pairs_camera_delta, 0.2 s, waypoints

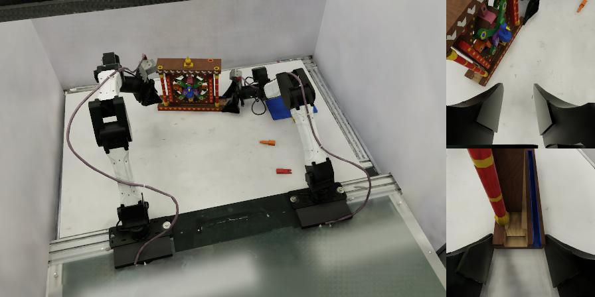R 5 -198 1598, -97 13 21, 3 -79 62, 72. L -241 -195 1369, 79 -3 61, 45 69 -56, 46. Camera 1148, 0 -62 -78

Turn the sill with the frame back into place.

R: position x=+4 y=+7 z=-5 rotation rx=-0.6 ry=+2.5 rz=+1.3 grip=-40 | L: rotation rx=+0.1 ry=-0.2 rz=+0.2
